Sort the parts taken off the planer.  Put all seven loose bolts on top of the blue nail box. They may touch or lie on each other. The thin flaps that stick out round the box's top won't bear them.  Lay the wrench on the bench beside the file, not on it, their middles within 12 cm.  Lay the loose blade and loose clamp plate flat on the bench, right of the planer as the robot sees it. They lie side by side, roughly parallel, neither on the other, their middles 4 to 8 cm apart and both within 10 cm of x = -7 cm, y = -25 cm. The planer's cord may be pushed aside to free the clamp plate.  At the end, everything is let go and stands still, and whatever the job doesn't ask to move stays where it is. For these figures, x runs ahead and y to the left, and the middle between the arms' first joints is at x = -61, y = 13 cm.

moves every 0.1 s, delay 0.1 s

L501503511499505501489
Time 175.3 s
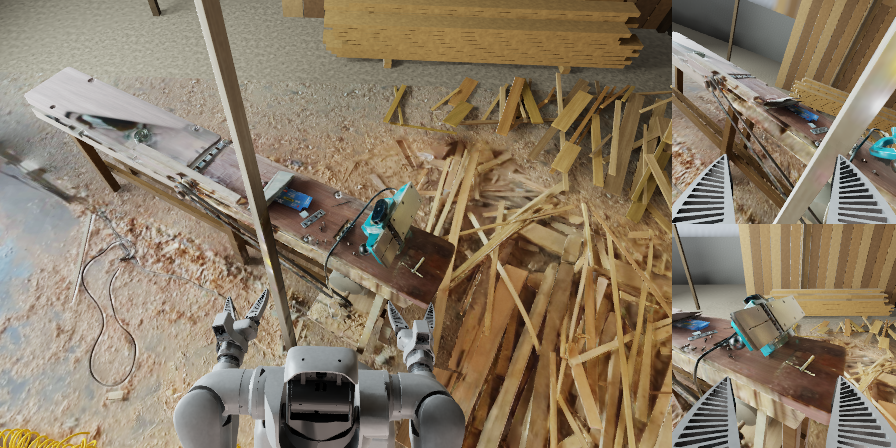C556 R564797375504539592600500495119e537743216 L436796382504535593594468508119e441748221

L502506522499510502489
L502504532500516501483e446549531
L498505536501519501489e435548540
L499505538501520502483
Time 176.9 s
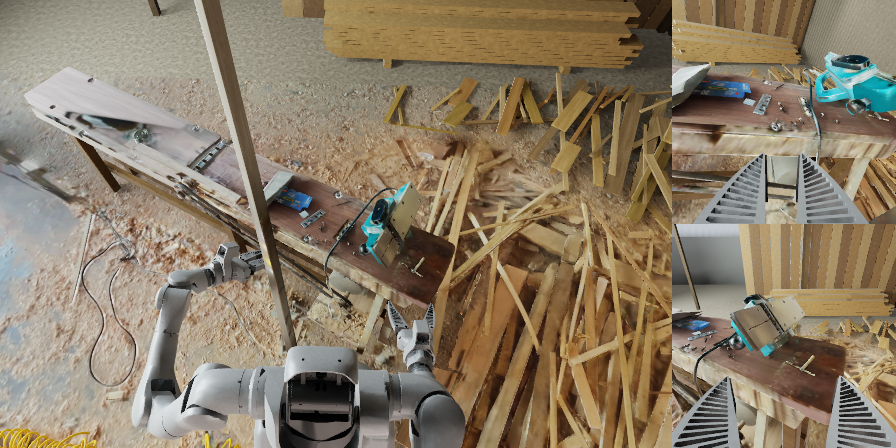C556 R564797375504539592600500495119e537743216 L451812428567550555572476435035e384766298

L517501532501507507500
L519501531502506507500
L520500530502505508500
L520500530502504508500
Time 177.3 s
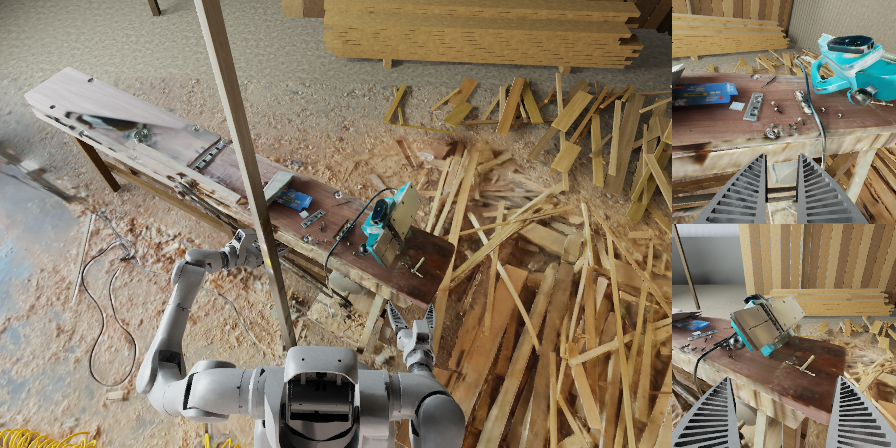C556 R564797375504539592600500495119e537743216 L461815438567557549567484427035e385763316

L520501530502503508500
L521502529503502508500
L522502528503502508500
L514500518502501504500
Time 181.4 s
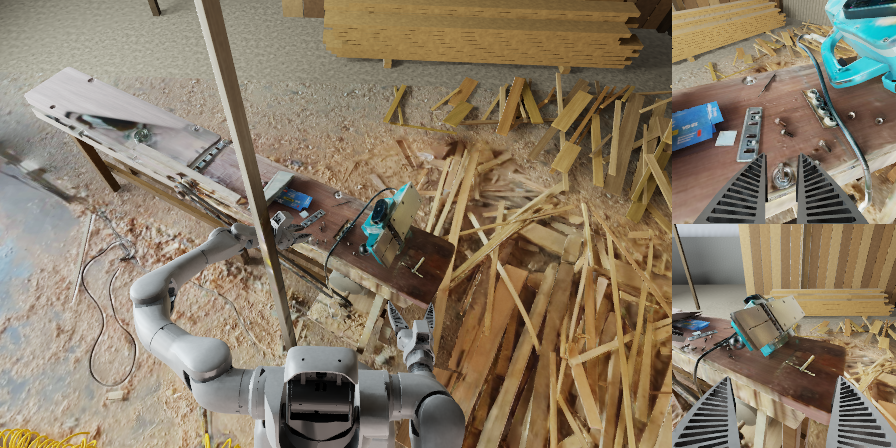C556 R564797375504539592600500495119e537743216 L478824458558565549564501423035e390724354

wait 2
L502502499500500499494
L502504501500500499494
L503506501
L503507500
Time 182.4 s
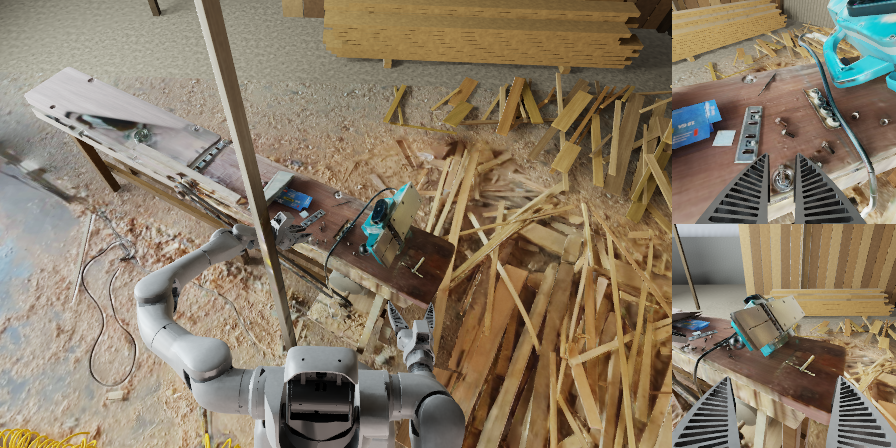C556 R564797375504539592600500495119e537743216 L479827459558565549565500424029e392725356

L502506499
L502507500
L502507500
L503507500
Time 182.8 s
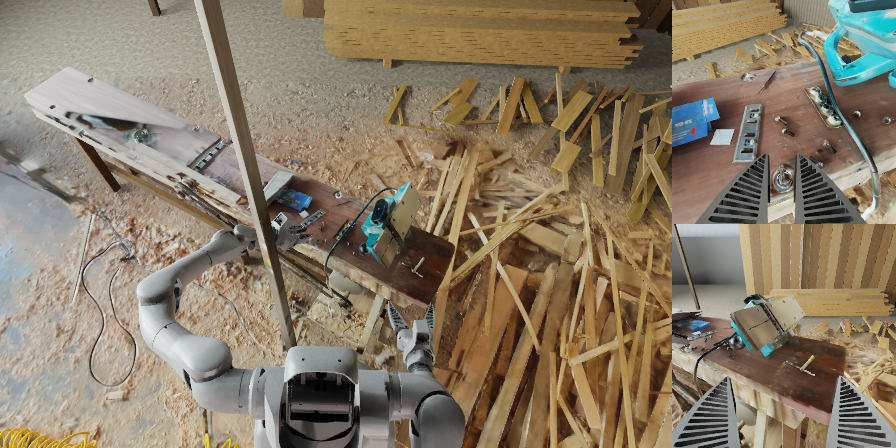C556 R564797375504539592600500495119e537743216 L480829460558565549565500424029e393726356

L502507499
L502506499
L502505499
L502504499
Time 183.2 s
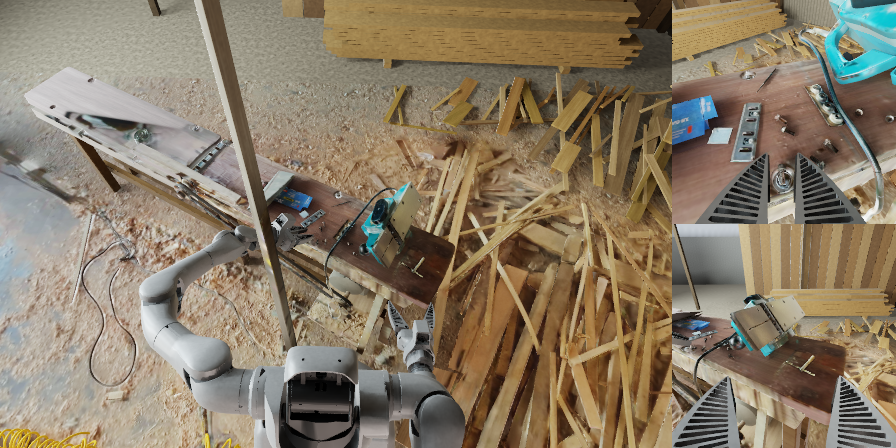C556 R564797375504539592600500495119e537743216 L480830460558565549565500424029e394727357

L501504499
L501505500
L502505500
L502505499
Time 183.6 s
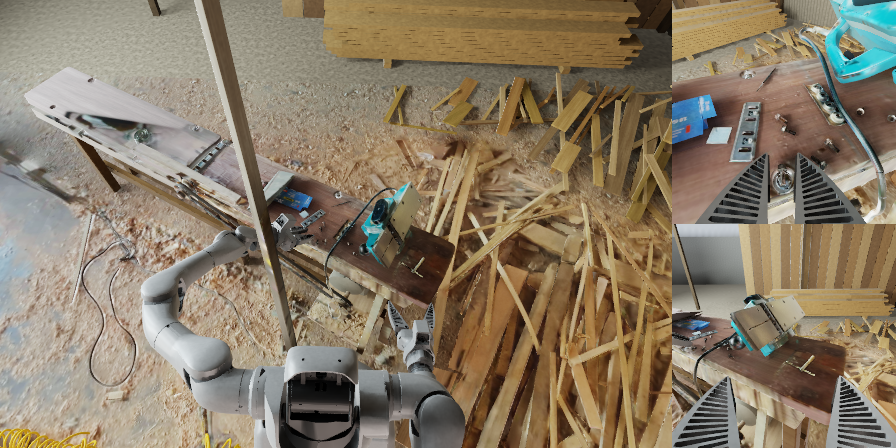C556 R564797375504539592600500495119e537743216 L481831460558565549565500424029e394728357

L502504499
L501504499
L501504499
L502505499
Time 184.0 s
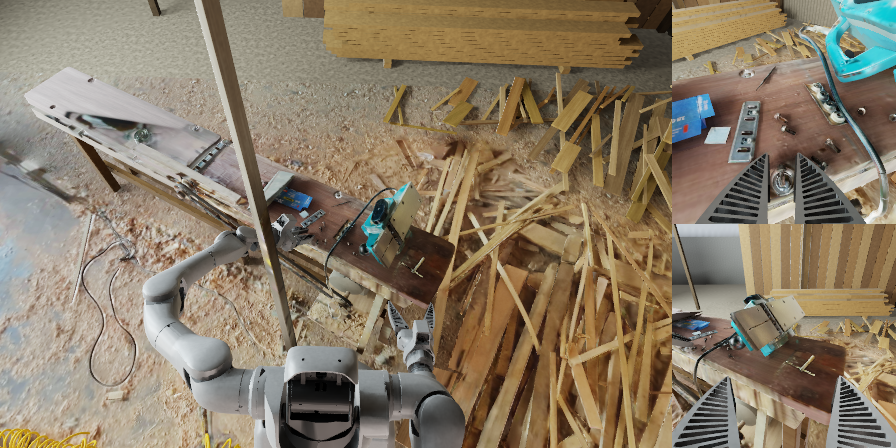C556 R564797375504539592600500495119e537743216 L481832461558565549565500424029e395728358

L502505499
L500500500
L500500500
hold
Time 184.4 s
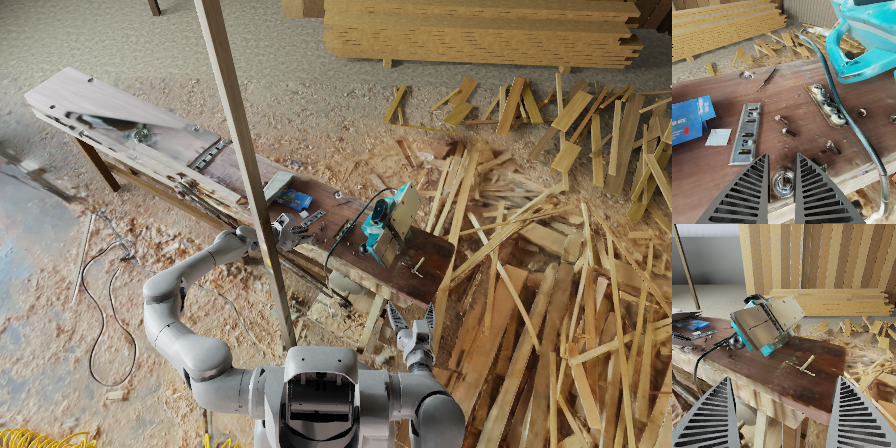C556 R564797375504539592600500495119e537743216 L481832461558565549565500424029e395728358

hold
L500501498500500500471
L500501498500500500471
L500501499500500500490
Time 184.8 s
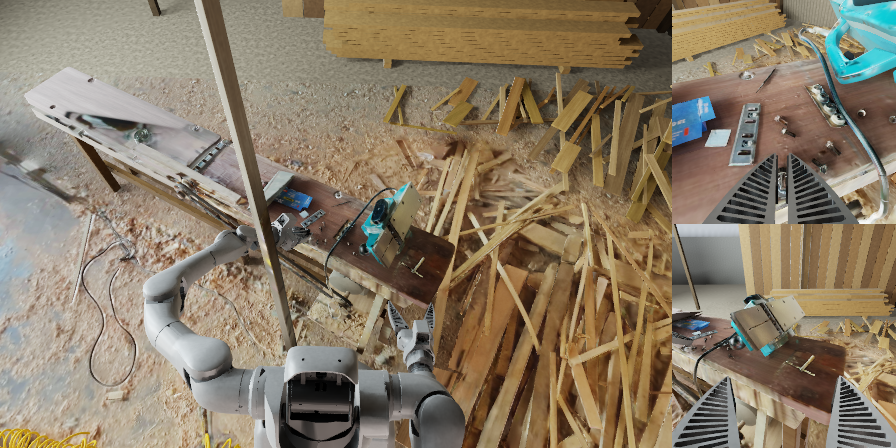C556 R564797375504539592600500495119e537743216 L481831461558565549564500424010e395728358

L500501500500500500491
L500501500500500500491
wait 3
L499489501500499500491
L499477503
L496471518502494498491
L493474529504490497491
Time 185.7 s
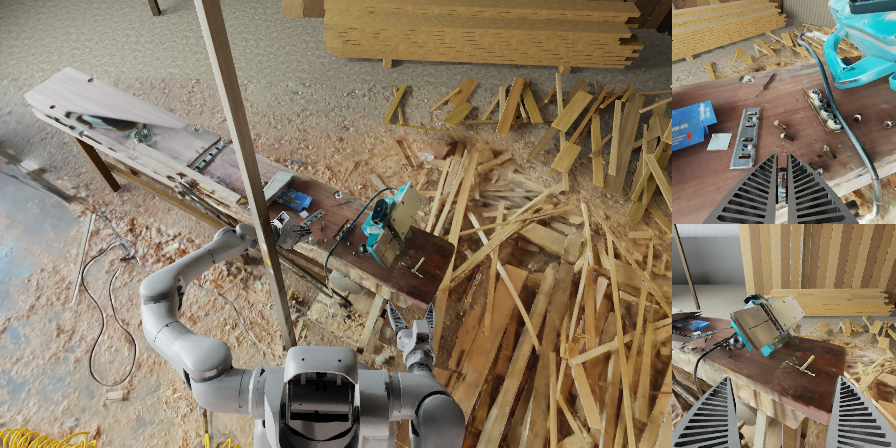C556 R564797375504539592600500495119e537743216 L481825463558564551567499426010e394726357

L492483532504489497491
L494489532504489497491
L494491534504488497491
L495493534504488496491
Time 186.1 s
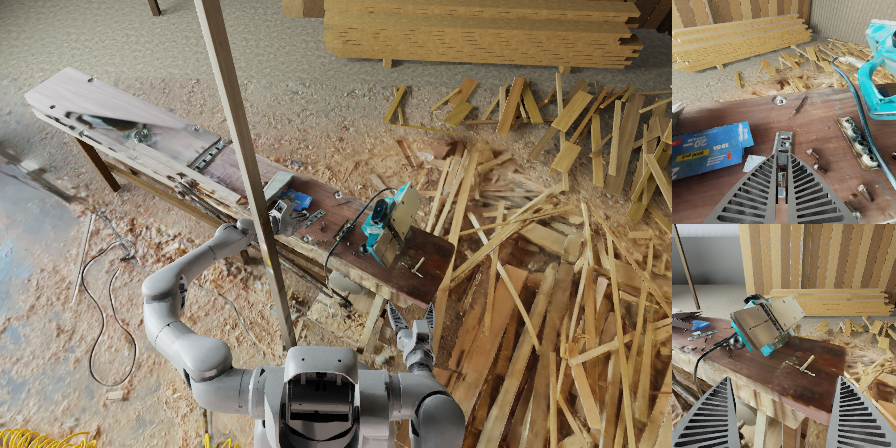C556 R564797375504539592600500495119e537743216 L478820477550558564578500438010e396727359

L495494535504488496491
L494496535504488497491
L495497535505488497491
L496499532505489497491
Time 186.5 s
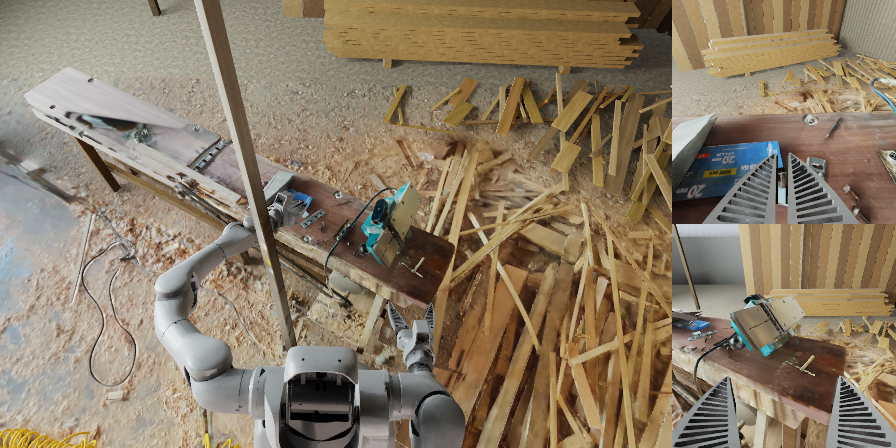C556 R564797375504539592600500495119e537743216 L475818493540551576589500454010e403732362

L499500520503493498491
L500502517502494499491
L497502519502494499491
L499502517503494498491
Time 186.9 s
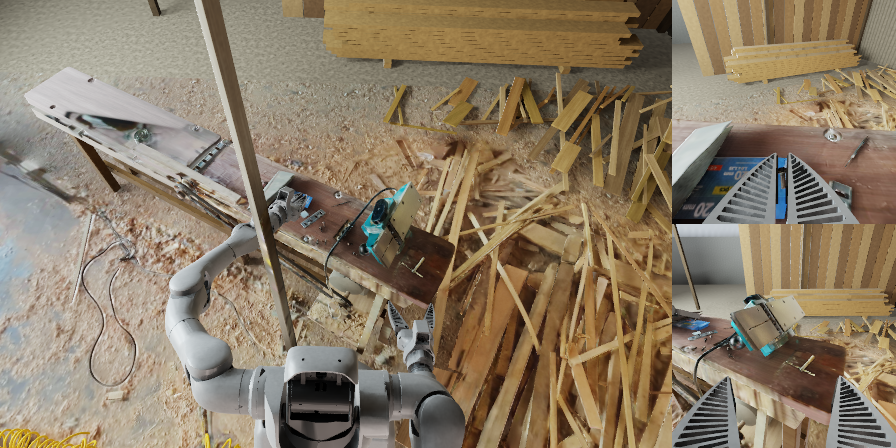C556 R564797375504539592600500495119e537743216 L474820500534548581592500461010e410735365

L499501515503495498491
L500501508501497499491
L500502505
L499504504
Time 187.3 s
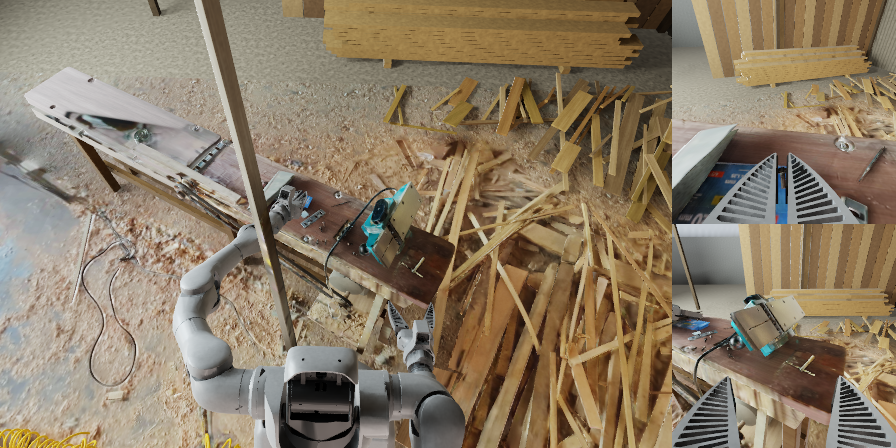C556 R564797375504539592600500495119e537743216 L474821503531547583594499465010e414737366

L500505503
L501504502501499500491
L501505501
L500505501
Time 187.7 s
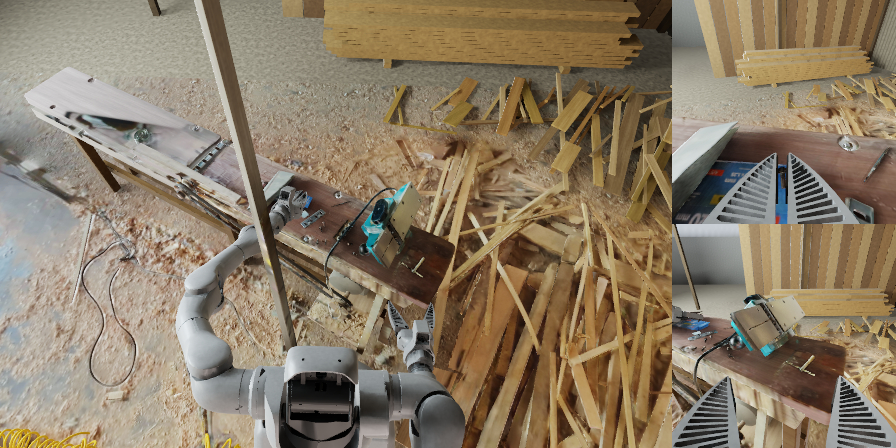C556 R564797375504539592600500495119e537743216 L474823504531546583594499466010e416738366

L499505502
L500503501
hold
hold
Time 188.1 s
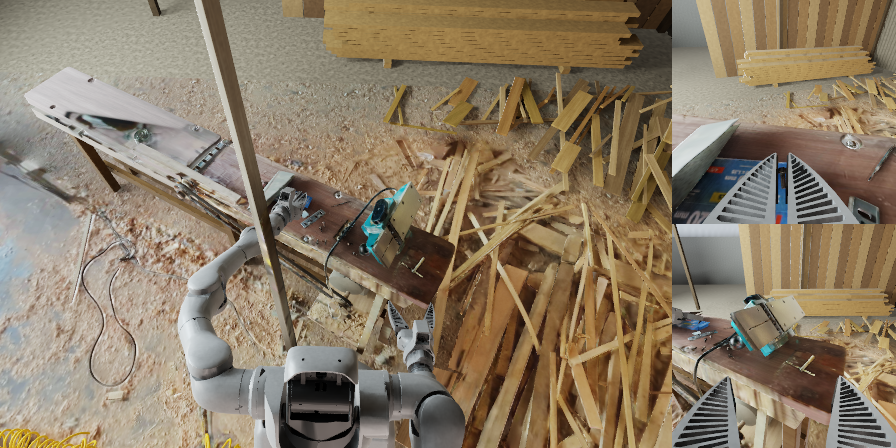C556 R564797375504539592600500495119e537743216 L473824504530546583594499466010e417739366

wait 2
L501500500500500500514
L501500500500500500511
L500500500500500500510
hold
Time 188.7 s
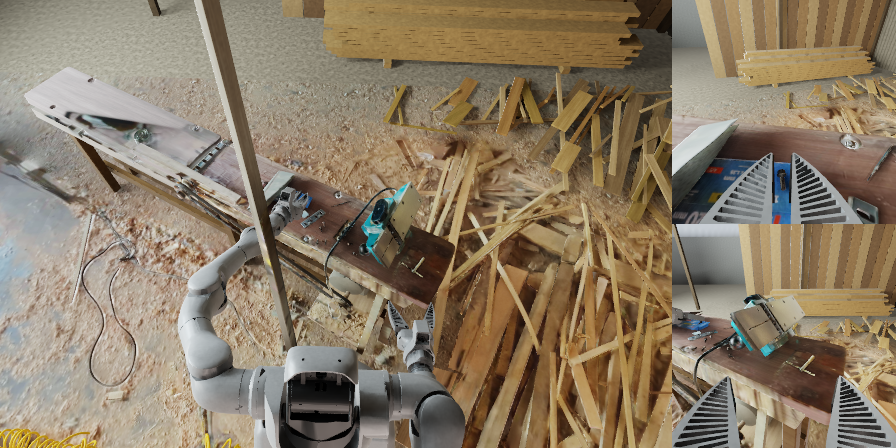C556 R564797375504539592600500495119e537743216 L474824504531546583594499466019e417739366

hold
hold
L500489498
L501478495500501500500
L503478484498505501500
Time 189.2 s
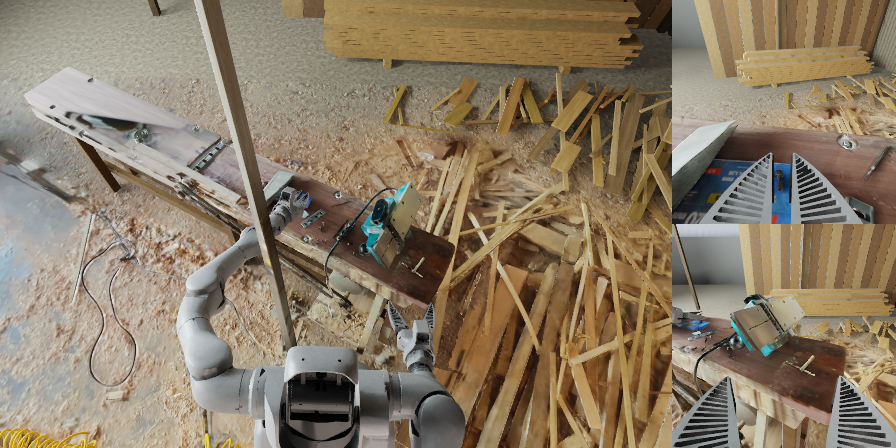C556 R564797375504539592600500495119e537743216 L475820501533547582593500463019e412737365

L504483474497509501500
L503491468496510502500
L504497467496510502500
L506498467496511502505
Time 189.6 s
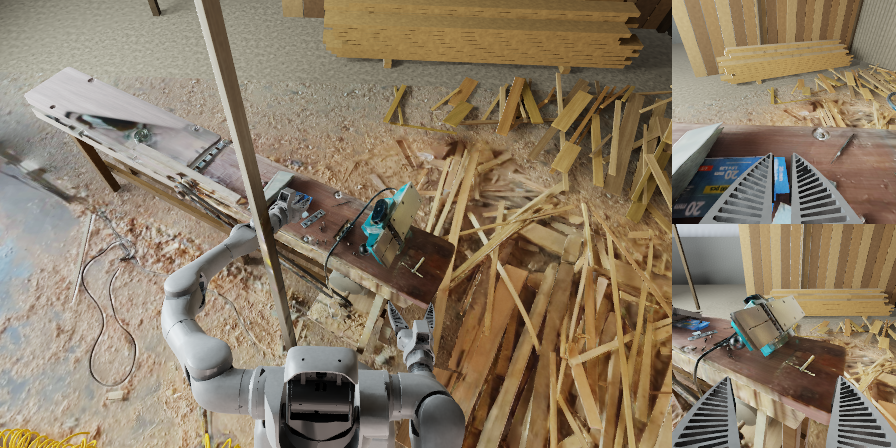C556 R564797375504539592600500495119e537743216 L478817490542551575588499452019e403732362

L505500467496511503505
L505500467496511503507
L506501467496511503506
L506502467497510503507
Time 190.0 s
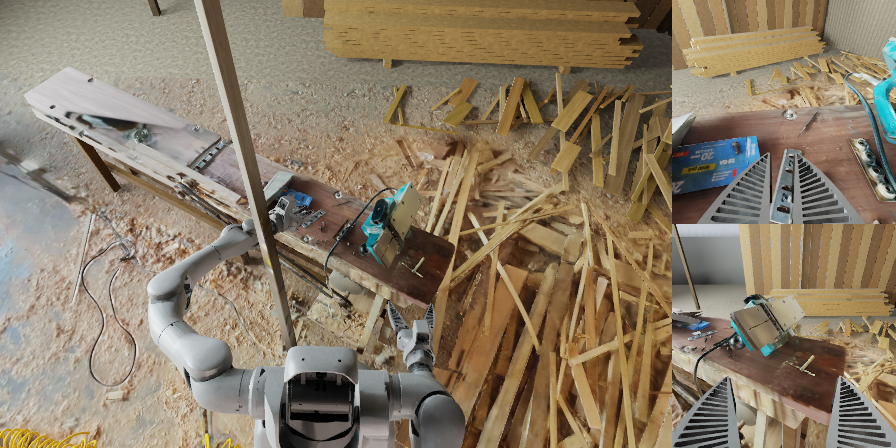C556 R564797375504539592600500495119e537743216 L481818474552557563577499437028e395728358

L506503467497510503505
L506505467497511504507
L506504469497510504505
L503502482498506502500
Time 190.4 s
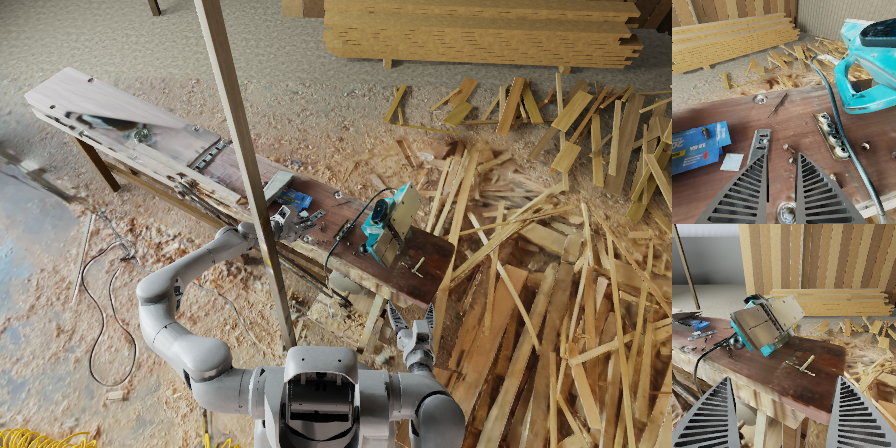C556 R564797375504539592600500495119e537743216 L484820462558561554568500427034e392725356

L502502485499505501500
L503505482499506502500
L505504482499506502500
L503501488499504501500
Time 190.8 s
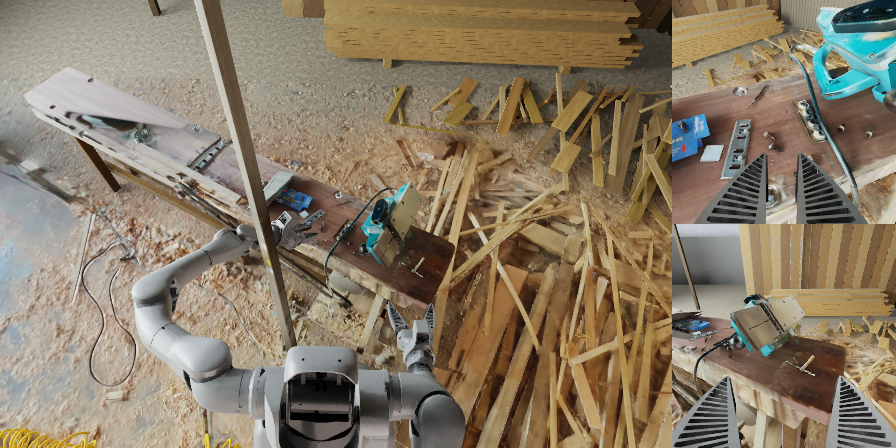C556 R564797375504539592600500495119e537743216 L485822456561563548562500422034e390724355

L501502491
L501503492499501501500
L501504492
L500504493
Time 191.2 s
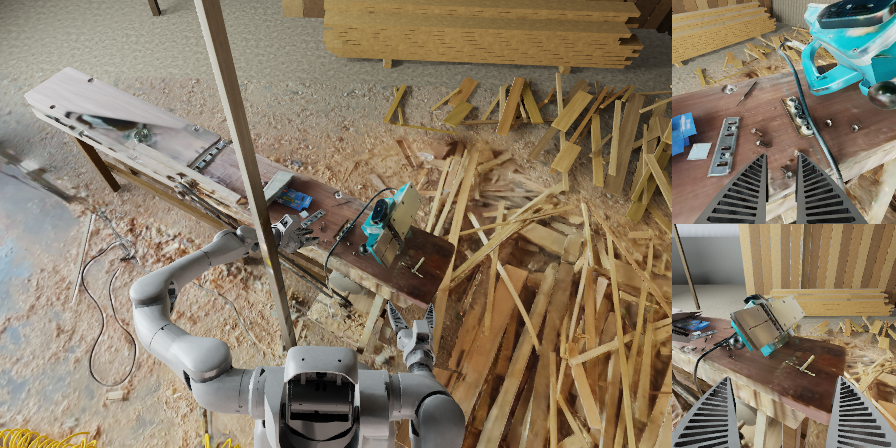C556 R564797375504539592600500495119e537743216 L487822452562564546560499420034e390724354

L499504494500501501500
L499504495
L500503495
L501502494
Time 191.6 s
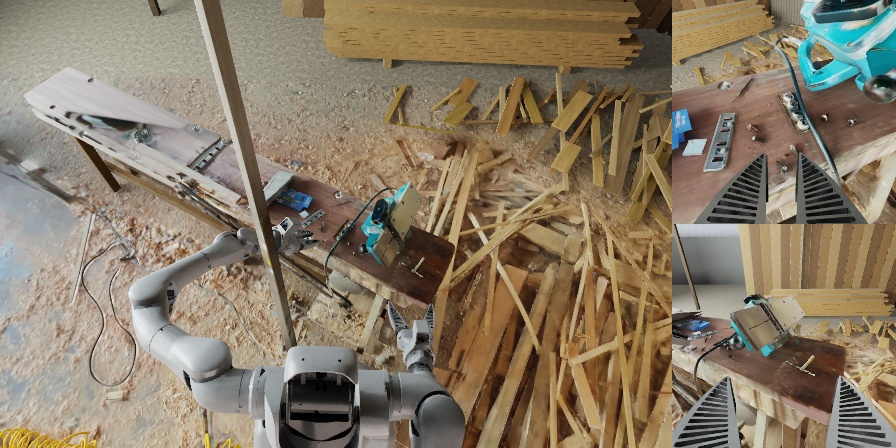C556 R564797375504539592600500495119e537743216 L487824450562565545559500420034e389724353

L500501497
hold
hold
hold
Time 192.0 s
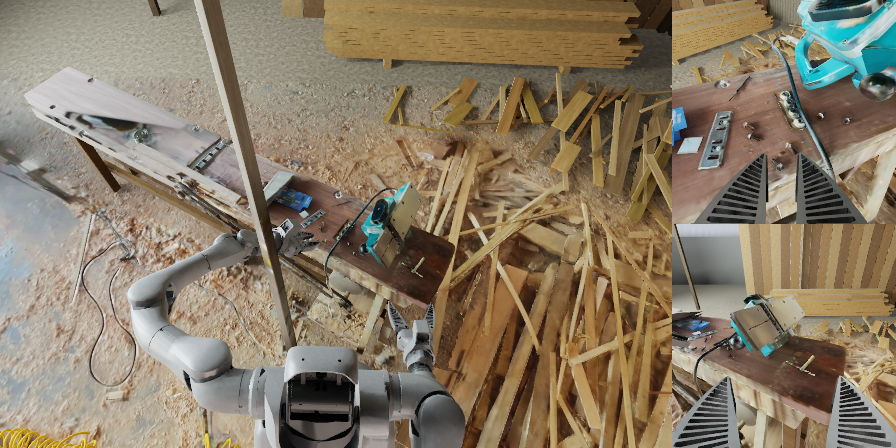C556 R564797375504539592600500495119e537743216 L487824449561565545559500420034e389724353

hold
hold
L502506502500501500495
L503511503500501500495
L504512503
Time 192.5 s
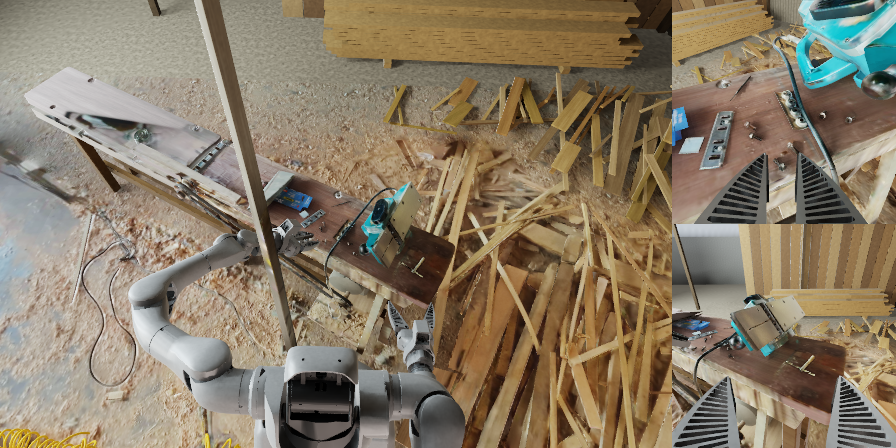C556 R564797375504539592600500495119e537743216 L487827450561565545559500419029e390725354

L504508501
L504506501
L503506501
L503506501
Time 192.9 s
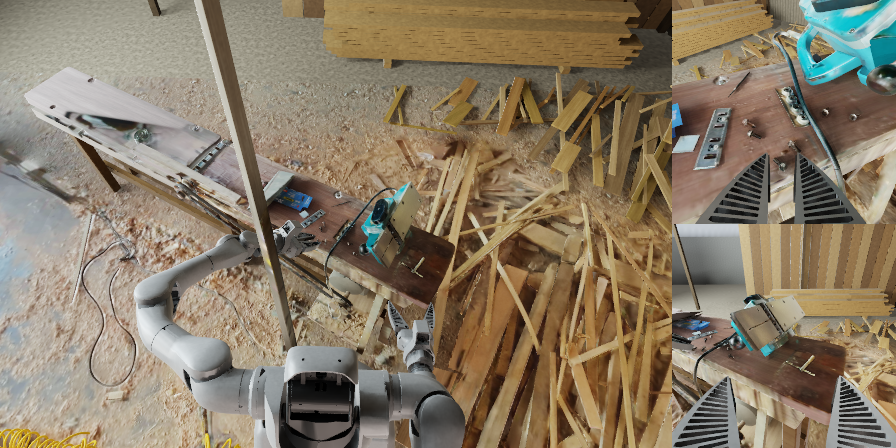C556 R564797375504539592600500495119e537743216 L488829451561564545559500419029e391727355

L503506500
L503506500
L503506500
L503504500
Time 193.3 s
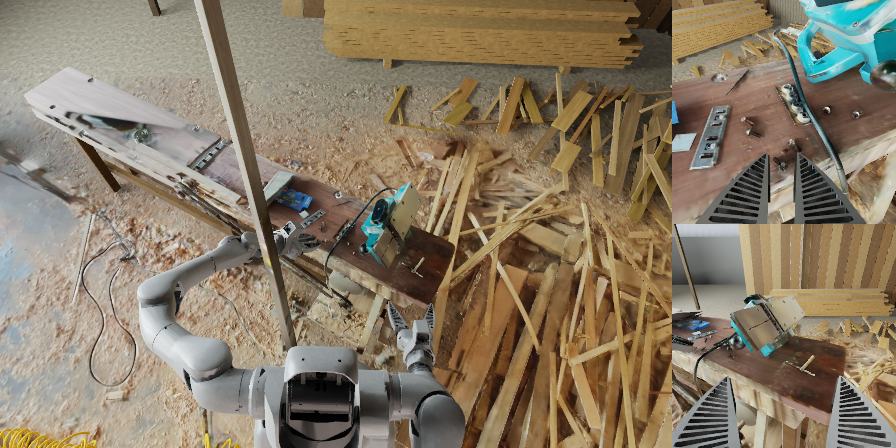C556 R564797375504539592600500495119e537743216 L488831451561564545559500419029e392728356

L502502500
hold
L501500499500500500471
L501500499500500500471
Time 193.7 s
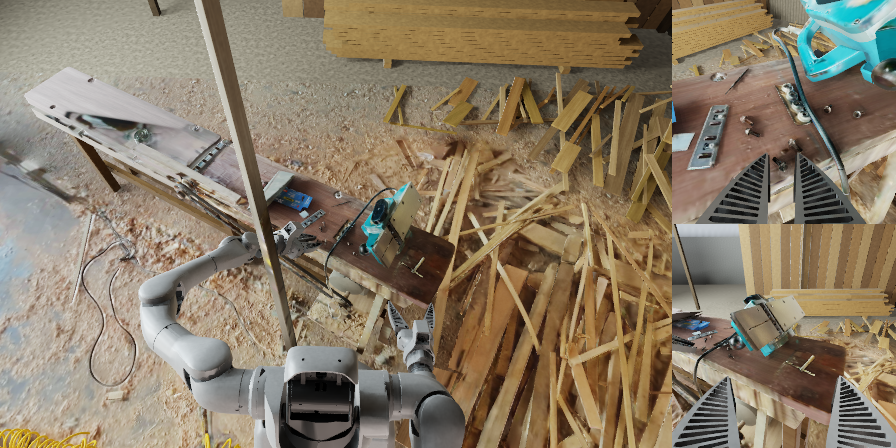C556 R564797375504539592600500495119e537743216 L489831451562564545559500419010e393728356

L500500499500500500490
L500500500500500500491
L500500500500500500491
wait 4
L499488503500499500491
L498476505
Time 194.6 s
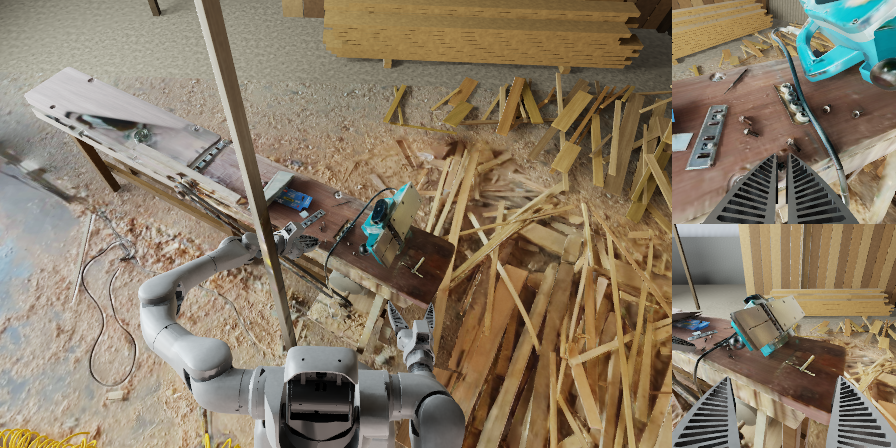C556 R564797375504539592600500495119e537743216 L489831451561565545559500419010e392728356

L492473517501494499491
L486478528502489498491
L483486530502487498491
L483491531502487497491
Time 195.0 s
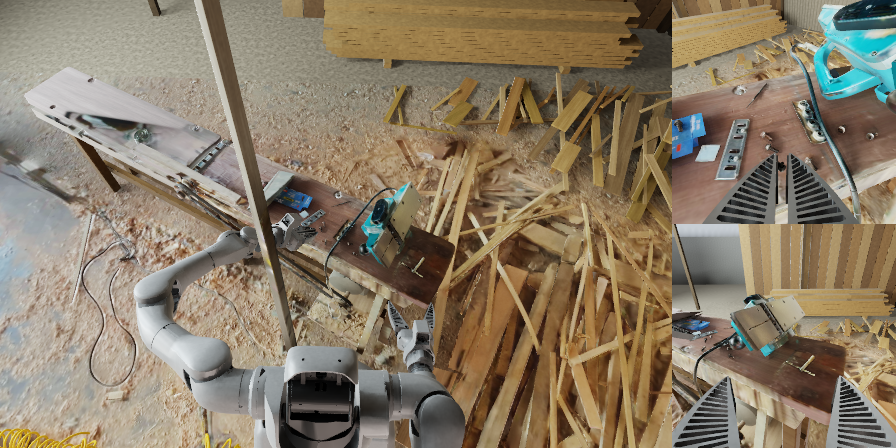C556 R564797375504539592600500495119e537743216 L485822460557562555569501428010e392726355

L484495531502488497491
L485494532503487497491
L486495532503487497491
L486496532503487497491
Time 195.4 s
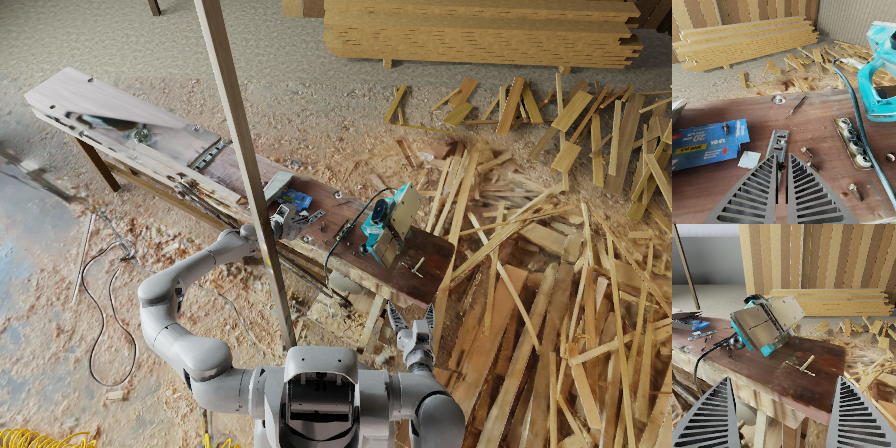C556 R564797375504539592600500495119e537743216 L477820475546557568582501443010e394728357

L486497532503487498491
L487497532503487498491
L487498532503487497491
L487499532504488497491
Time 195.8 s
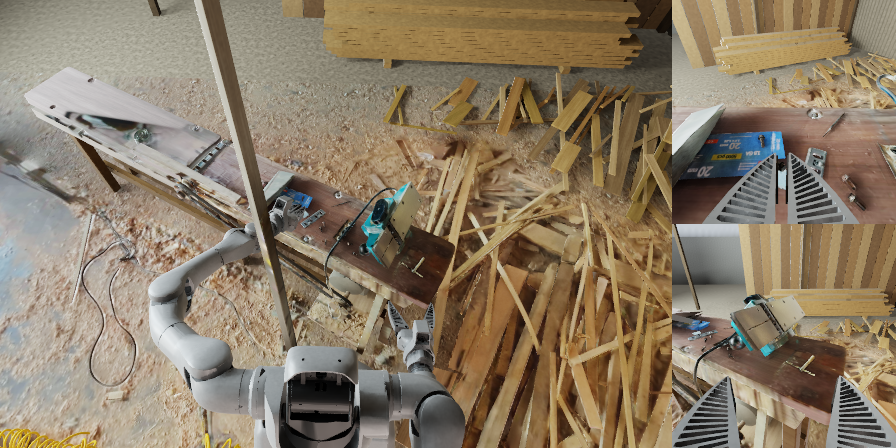C556 R564797375504539592600500495119e537743216 L472819487535553577591501458010e399732359

L487501532504488498491
L488501530503488498491
L495500519502492498491
L496502516502494499491
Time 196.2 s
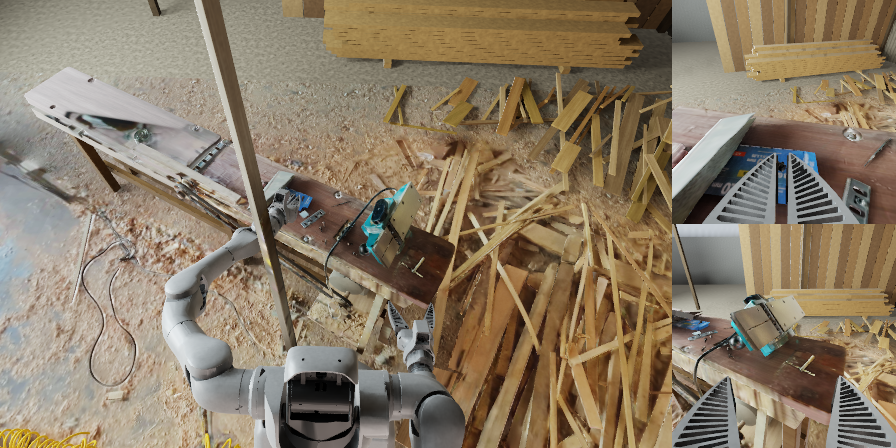C556 R564797375504539592600500495119e537743216 L467820498524549584596501472010e406736363

L494503517502493499491
L494503517502493499491
L496502514501495499491
L498500508
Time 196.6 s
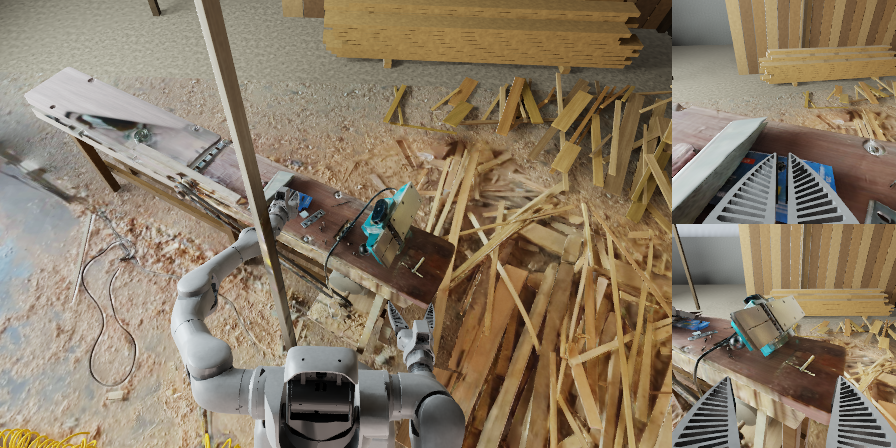C556 R564797375504539592600500495119e537743216 L464822504517547586598501480010e412738365

L500501505
L499503504501499499491
L500504504
L501505502
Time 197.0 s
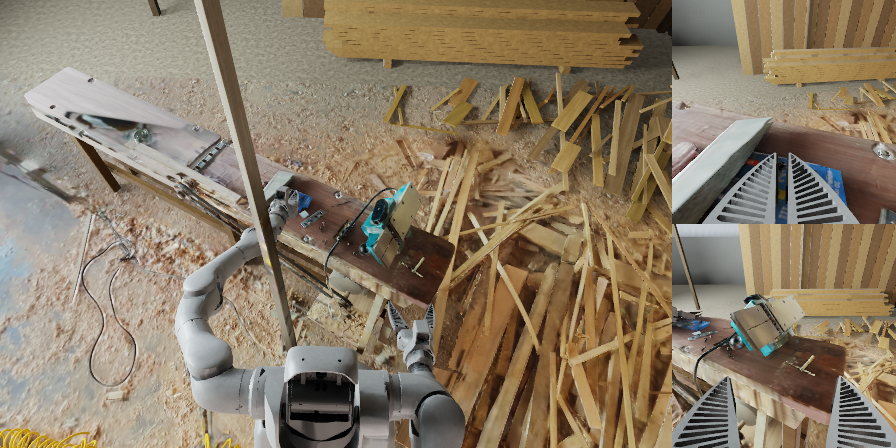C556 R564797375504539592600500495119e537743216 L463823506516547587598500482010e415739365

L501504502
L500505502500499500491
L500505502
L501504502
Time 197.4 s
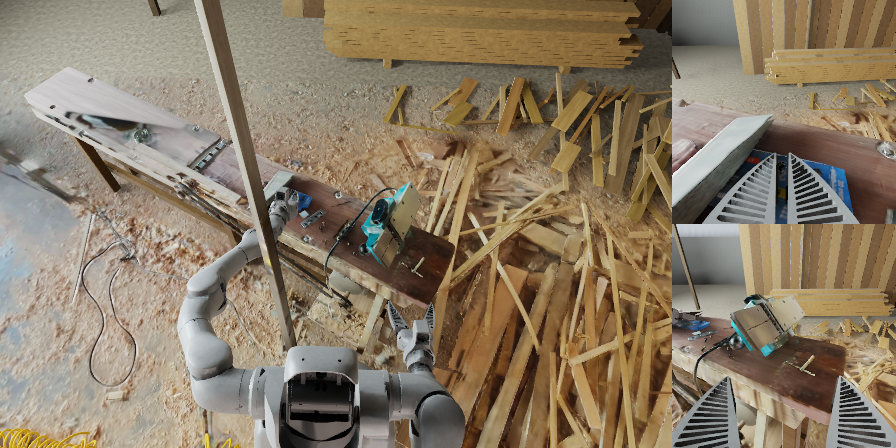C556 R564797375504539592600500495119e537743216 L463825506515547587599500483010e417740366

L501502501
hold
hold
hold
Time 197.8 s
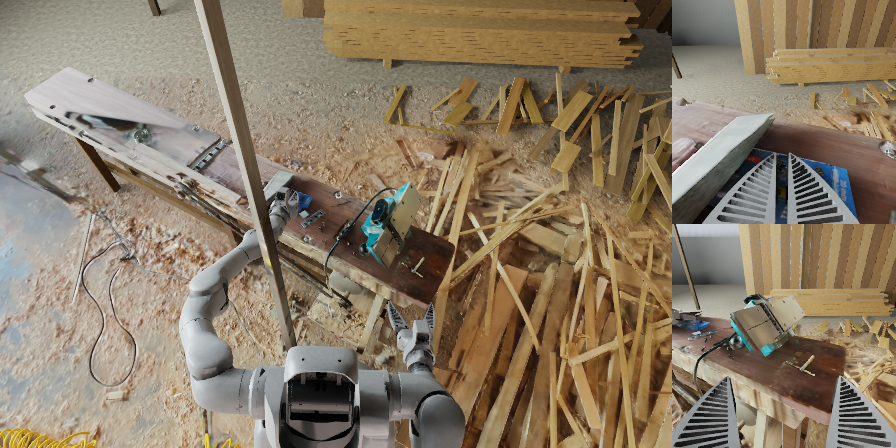C556 R564797375504539592600500495119e537743216 L463826507515547587599500483010e418740366

L501500500501500500514
L501500500500500500511
L500501500500500500509
L500500500
hold
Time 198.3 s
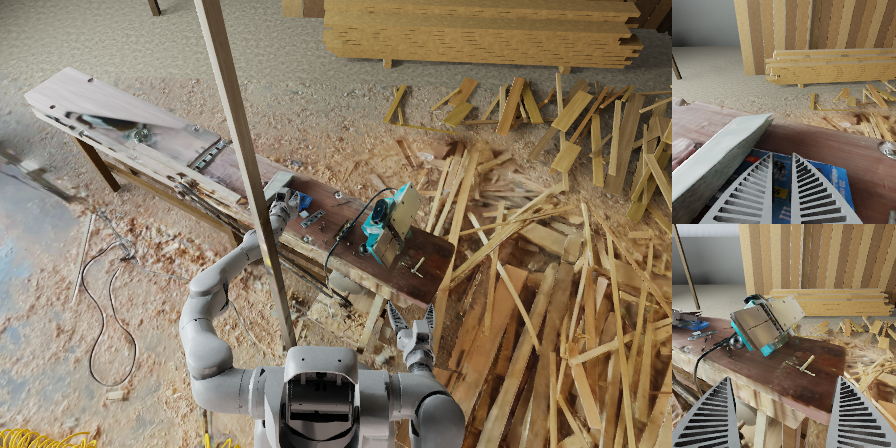C556 R564797375504539592600500495119e537743216 L463826507515546587599500483019e417740366

hold
L502489498500501500500
L504478496499503500500
L507479488497509500500
L510482482497514501500
L511490478496517501500
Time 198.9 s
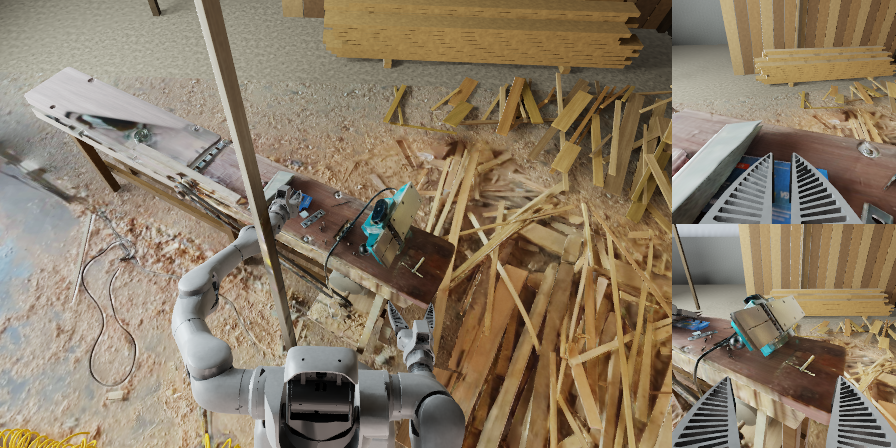C556 R564797375504539592600500495119e537743216 L469819500529549582595499467019e409735364

L511494478496517502500
L510496479496517503507
L512497478496518502507
L511498479497517502509
